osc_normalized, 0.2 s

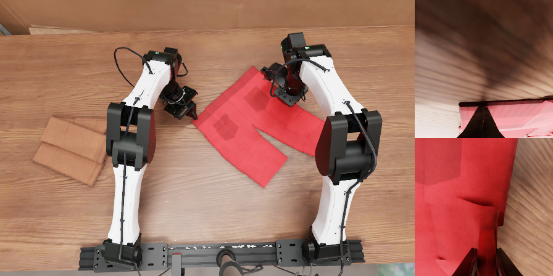R 449 -225 68, 8 -11 -99, 70 -70 14, 12. L 417 74 18, -28 -46 -84, 74 -66 11, 0. Camera 35 36 906, 33 0 -94, -2 -100 0

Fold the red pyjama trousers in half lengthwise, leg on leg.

[-0.106, 0.125, 0.171, -0.100, -0.096, 0.005, 1.00, 0.000, 0.000, 0.000, 0.000, 0.000, 0.000, 1.00]
